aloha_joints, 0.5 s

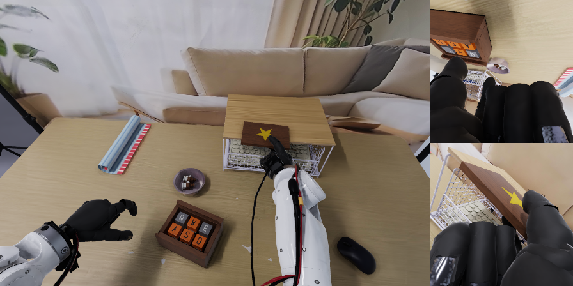R joints -79 -100 97 -87 42 27 -28, 614 -186 191, 93 8 37, -37 -3 93, 30, tips -1 -124 208, 10 -160 200, -20 -127 106, -7 -125 94, 13 -116 90. L joints 79 -6 -30 -120 12 10 24, 359 203 151, 4 -71 -71, 100 5 0, 41, tips -24 128 209, -5 177 205, -19 130 106, -5 129 94, 12 123 88. Camera 93 -24 719, 70 1 -72, 1 -100 -1
[1.384, -0.098, -0.527, -2.102, 0.215, 0.181, 0.426, 0.45, -0.024, 0.128, 0.209, -0.005, 0.177, 0.205, -0.019, 0.130, 0.106, -0.005, 0.129, 0.094, 0.012, 0.123, 0.088, -1.384, -1.740, 1.689, -1.524, 0.727, 0.480, -0.491, 0.30, -0.001, -0.124, 0.208, 0.010, -0.160, 0.200, -0.020, -0.127, 0.106, -0.007, -0.125, 0.094, 0.013, -0.116, 0.090]

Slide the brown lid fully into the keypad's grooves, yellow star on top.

[1.384, -0.098, -0.527, -2.102, 0.215, 0.181, 0.426, 0.44, -0.024, 0.127, 0.209, -0.005, 0.177, 0.205, -0.019, 0.130, 0.105, -0.005, 0.129, 0.094, 0.012, 0.123, 0.088, -1.370, -1.736, 1.690, -1.504, 0.729, 0.470, -0.483, 0.00, 0.012, -0.139, 0.200, 0.010, -0.158, 0.199, -0.020, -0.127, 0.106, -0.007, -0.125, 0.094, 0.013, -0.116, 0.090]
